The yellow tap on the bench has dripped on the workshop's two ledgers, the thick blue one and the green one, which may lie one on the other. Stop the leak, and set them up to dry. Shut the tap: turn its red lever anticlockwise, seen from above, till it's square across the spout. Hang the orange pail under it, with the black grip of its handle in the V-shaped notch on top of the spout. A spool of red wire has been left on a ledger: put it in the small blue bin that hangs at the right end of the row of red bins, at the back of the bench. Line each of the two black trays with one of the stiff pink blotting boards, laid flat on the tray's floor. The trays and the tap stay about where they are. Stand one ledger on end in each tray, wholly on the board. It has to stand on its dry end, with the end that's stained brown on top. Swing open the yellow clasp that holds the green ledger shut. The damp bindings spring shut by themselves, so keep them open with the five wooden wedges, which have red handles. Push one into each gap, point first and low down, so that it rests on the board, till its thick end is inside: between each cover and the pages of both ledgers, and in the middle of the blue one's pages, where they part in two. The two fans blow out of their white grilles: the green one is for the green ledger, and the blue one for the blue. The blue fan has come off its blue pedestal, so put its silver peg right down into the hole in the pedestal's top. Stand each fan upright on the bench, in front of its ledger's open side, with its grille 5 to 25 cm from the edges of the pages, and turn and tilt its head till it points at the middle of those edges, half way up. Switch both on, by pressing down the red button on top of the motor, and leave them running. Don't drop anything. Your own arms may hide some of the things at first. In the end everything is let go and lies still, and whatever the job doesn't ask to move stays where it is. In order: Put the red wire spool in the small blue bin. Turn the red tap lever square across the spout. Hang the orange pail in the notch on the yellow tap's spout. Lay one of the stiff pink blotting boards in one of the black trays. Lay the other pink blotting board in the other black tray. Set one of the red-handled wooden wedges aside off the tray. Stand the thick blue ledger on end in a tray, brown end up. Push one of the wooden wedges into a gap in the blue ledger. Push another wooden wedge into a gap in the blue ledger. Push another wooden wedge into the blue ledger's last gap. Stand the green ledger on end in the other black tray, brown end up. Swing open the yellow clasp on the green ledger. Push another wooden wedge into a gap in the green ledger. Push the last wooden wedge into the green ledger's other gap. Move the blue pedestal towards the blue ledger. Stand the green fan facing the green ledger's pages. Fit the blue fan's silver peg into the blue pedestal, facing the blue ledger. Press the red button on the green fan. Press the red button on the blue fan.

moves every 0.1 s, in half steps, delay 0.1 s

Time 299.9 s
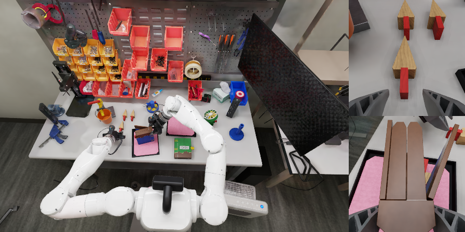C557 R460769394443581484472500596044e547702342 L403789405508570571599499489034e370723279

L500534523
L495518511500498500465
L496508502500498500465
L497504498500500500479
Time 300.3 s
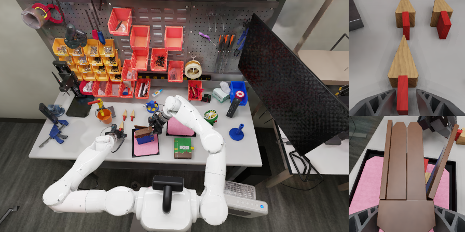C557 R460769394443581484472500596044e547702342 L403794409507570571599500490015e370722285

L497504498499500502490
L497504498499500502491
L497504498500500500491
L499504497
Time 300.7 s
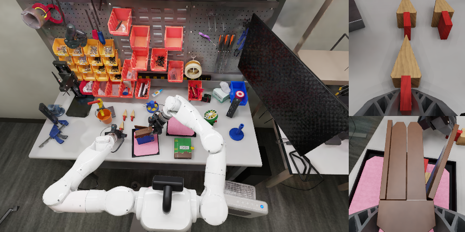C557 R460769394443581484472500596044e547702342 L403794409507570571599500489010e370722285

L499504497
L498504499
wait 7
L499478497
L499454497
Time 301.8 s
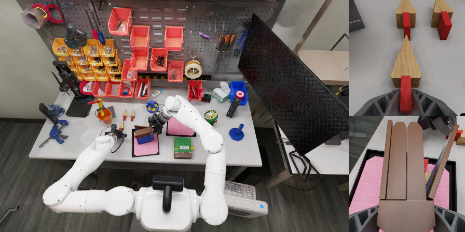C557 R460769394443581484472500596044e547702342 L403794409507570571599500489010e370723284

L508436484509512496491
L515428472518524494491
L514446447519534493491
L520454437521542492491
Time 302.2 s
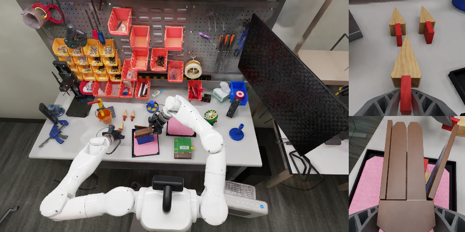C557 R460769394443581484472500596044e547702342 L405784403518566573597499477010e371724274

L516476428517546496491
L516490428512548500491
L512502432502548504491e506476478
L509512433496548510491e499472497
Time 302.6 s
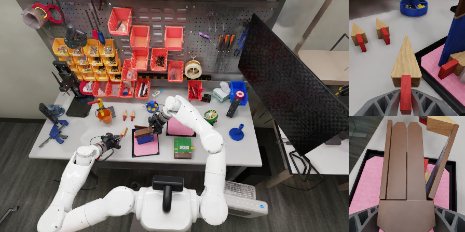C557 R460769394443581484472500596044e547702342 L410780388545559568583500445010e373724261

L508524437492546514491
L511532441489546514491
L517530457491538511491
L521526470492528509491
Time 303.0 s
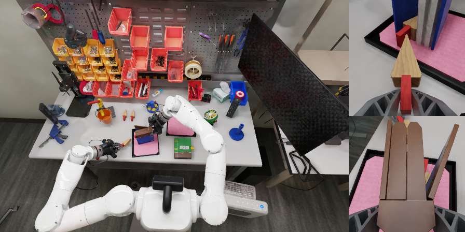C557 R460769394443581484472500596044e547702342 L412785376558566548563501423010e373721262

L531518491494516506491
L540510508499506502491
L531504507
L516500501
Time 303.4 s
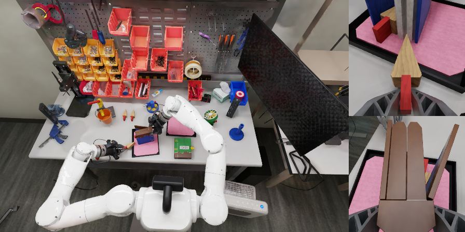C557 R460769394443581484472500596044e547702342 L418790373560570538554500416010e372720267

L504496500
L503496502
L503496502
L503496502
L503496502
L503498502
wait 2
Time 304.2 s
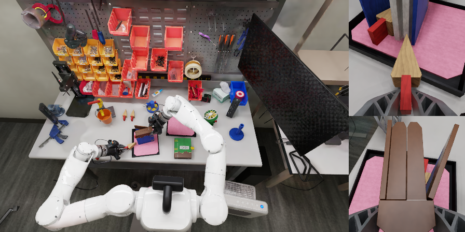C557 R460769394443581484472500596044e547702342 L419790373560570538553500415010e371720268

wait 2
L505500503
L510500504
L511502505502498501491
L510502504
L511502502
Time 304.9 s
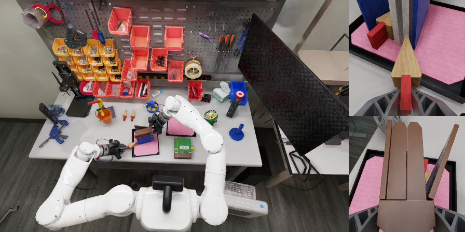C557 R460769394443581484472500596044e547702342 L420790374560570539553501415010e371720268

L510502504501498498491
L511504505
L511504505501498498491
L509504501
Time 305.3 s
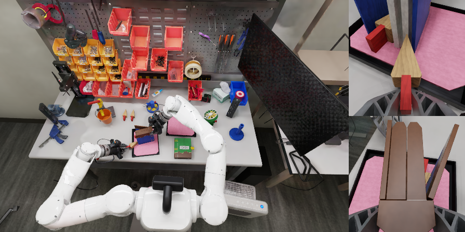C557 R460769394443581484472499596044e547702342 L422790375560569540555502416010e371720268

L508504498
L508504491
L509504485
L512504481
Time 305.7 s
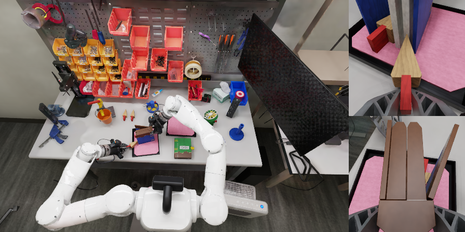C557 R460769394443581484473499596044e548702342 L422790375559569542555503417010e372720268

L513502482
L519502488
L520502494
L525502497
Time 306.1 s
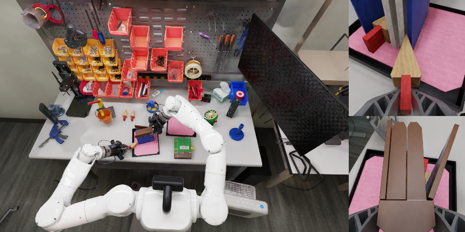C557 R460769394443581484473499596044e548702342 L423790374559569542556503417010e372720266

L530502497
R499500494 L500500500500500500491
R498502492 L500500500
R497502493
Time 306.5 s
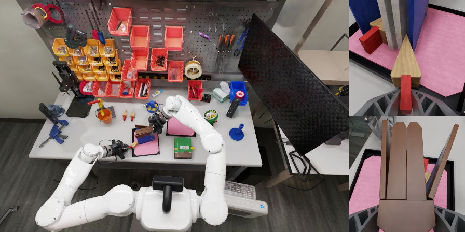C557 R460769395443581485473499596044e548702342 L425790375558569542556503417010e372720267

R497500493
R497500493 L493502500
R499500494 L482502498
R499500494 L475504499498502499491
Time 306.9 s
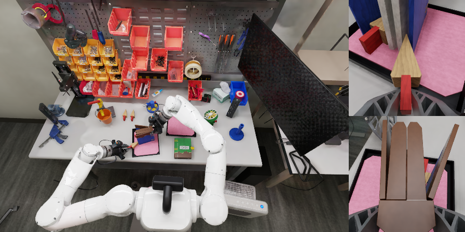C557 R460769394443581485473499596044e548702342 L424790374559569542556503417010e372720267

R498500496 L469504500
L478504501
L488502500
L494502499
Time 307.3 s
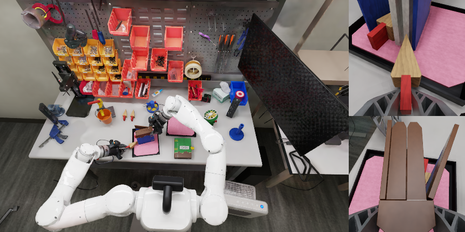C557 R460769394443581484472499596044e548702342 L421790374560569541555502417010e372720267

L494502499
L496502500
L496502500
L496502500
L496502500
L496502500
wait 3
L502500501
L505500503500502500491
L509498505
L511498505497502501491
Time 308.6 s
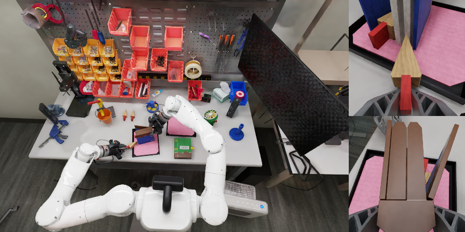C557 R460769394443581484472499596044e547702342 L421790375560569541555502417010e372720267

L513496506
L513496506500504500491
L512496503
L508498503
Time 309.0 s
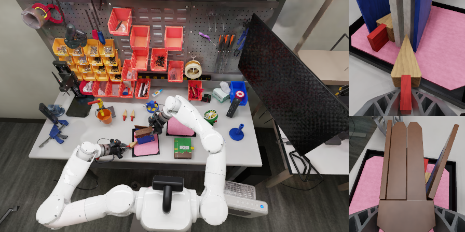C557 R460769394443581484472499596044e547702342 L422790375559570540554501416010e371720269

L508498495
L511498490
L513498487
L513496487
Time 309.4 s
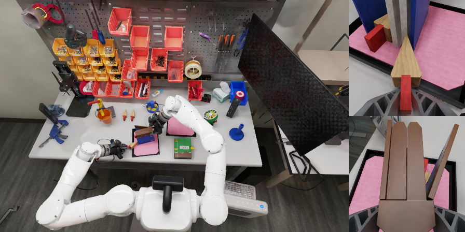C557 R460769394443581484472499596044e547702342 L422790375560570539554502416010e371720268

L518498494
L523498500
L527498502
L529496502
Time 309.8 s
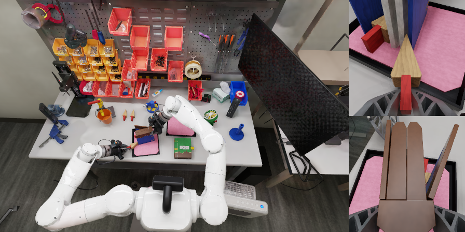C557 R460769394443581484472499596044e548702342 L423790374559570540555502416010e372720267

L536498503
L538498503
R499502494 L500500500500500500491
R496502491 L500500500
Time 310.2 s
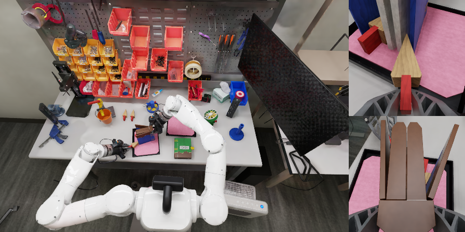C557 R461769395443581485473499596044e548702342 L425790375558571541556502417010e371720268

R496502491
R497502493 L506500501
R497502493 L494498501
R497502493 L483496501501504498491
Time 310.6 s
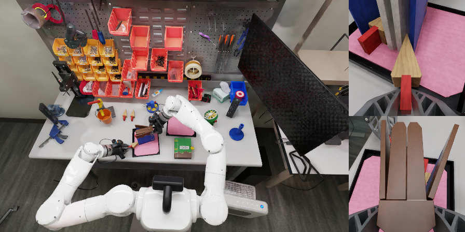C557 R460769395443581485473499596044e548702342 L425790375558570540555502417010e371720268

R499502494 L474496500
L475496503501502498491
L487496502
L496496502
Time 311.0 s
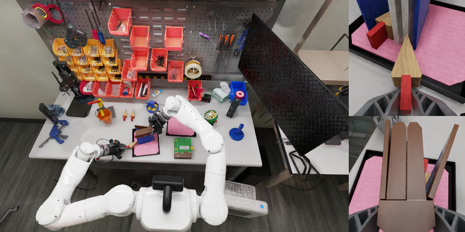C557 R460769394443581484473499596044e548702342 L420790375559570539554502416010e371720268

L503496502
L505496503
L505496503
L504496500
L504496500
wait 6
L503500499
L507500500497498501491
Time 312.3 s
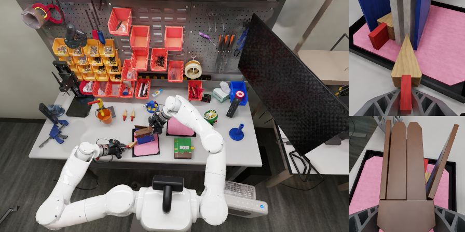C557 R460769394443581484472499596044e548702342 L420790375560570539554502416010e371720268

L512500500
L513498501
L509498501
hold
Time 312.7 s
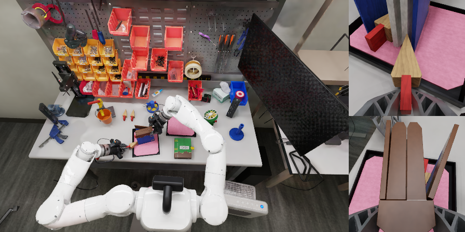C557 R460769394443581484472499596044e548702342 L422790375559570539554501416010e371720268

L503498495
L505500489
L506500487
L507502488
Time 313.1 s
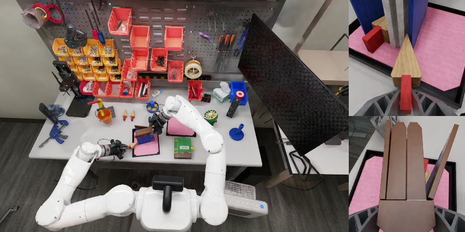C557 R460769394443581484472499596044e548702342 L423790374559570539555501416010e372720267

L514502492
L518500497
L523500500
L528500501
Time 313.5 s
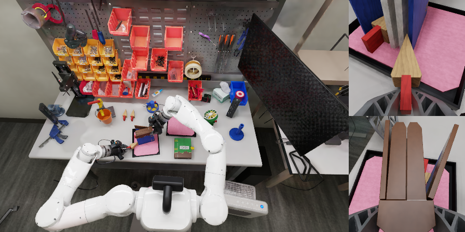C557 R460769394443581484472499596044e548702342 L423790373558571540556502417010e372720266

L531500500
L534500502
L537498502
R497500493 L538496503
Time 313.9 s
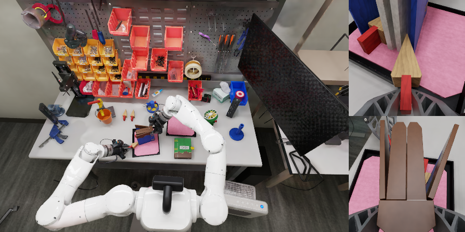C557 R461769395443581485473499596044e548702342 L426790375557571540556502417010e371720268

R497500493 L536496503
R497500493 L534498502
R497500493 L534498502
R497500493 L533500504
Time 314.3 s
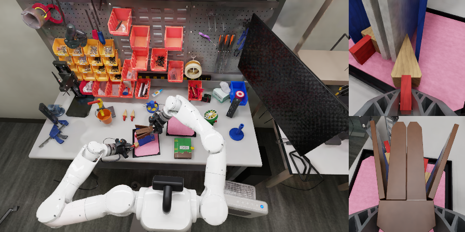C557 R461769395443581485473499596044e548702342 L431790376558571540556501417010e371721270

R496500495 L530500505
R496500495 L526502504
R496500495 L525502506
R498500496 L525502506
